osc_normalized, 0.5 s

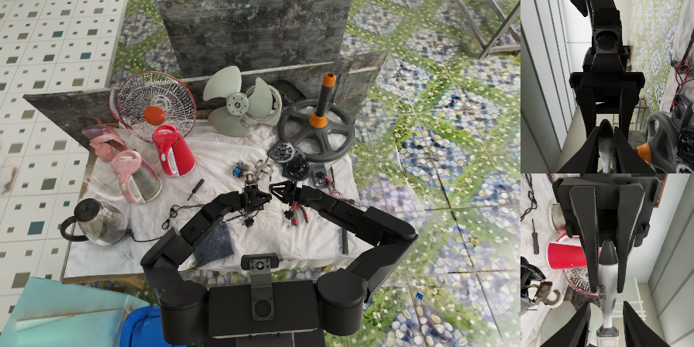R 449 -63 286, 31 95 0, 0 -1 100, 29. L 413 -47 287, 9 -100 0, 0 0 -100, 13. Camera -92 1 1385, 49 -2 -87, -6 -100 -1

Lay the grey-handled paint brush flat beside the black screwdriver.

[-0.019, -0.041, 0.003, -0.001, -0.005, 0.001, 0.38, 0.034, 0.260, 0.017, 0.108, -0.055, -0.007, 1.00]
